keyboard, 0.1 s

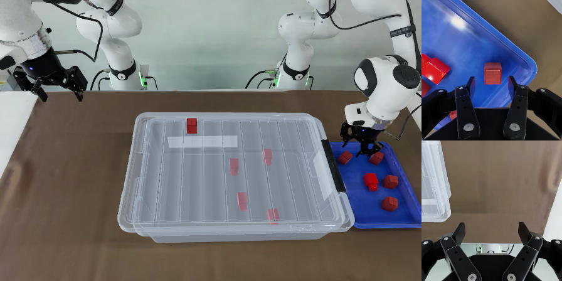R -370 532 519, -1 100 8, -100 -1 -4, 88. L 519 799 559, 4 100 3, -62 0 78, 51. Camera 886, 2 80 59, 100 -3 0

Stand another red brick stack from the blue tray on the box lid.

L> r1 s1 x1
